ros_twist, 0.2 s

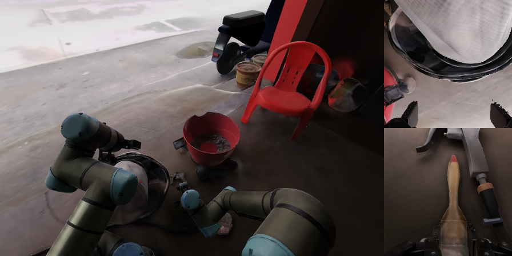R 297 117 17, 32 13 -94, 37 -93 0, 35. L 366 364 418, 47 0 -88, -1 100 -1, 88. Camera -56 71 989, 69 2 -72, 4 -100 1

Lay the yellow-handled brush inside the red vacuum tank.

right_twist: {linear: {x: -0.002, y: -0.003, z: 0.009}, angular: {x: 0.01, y: -0.01, z: 0.00}}
right_gripper: {position: 0.000}
left_twist: {linear: {x: 0.000, y: 0.000, z: 0.000}, angular: {x: 0.00, y: 0.00, z: 0.00}}
left_gripper: {position: 0.088}
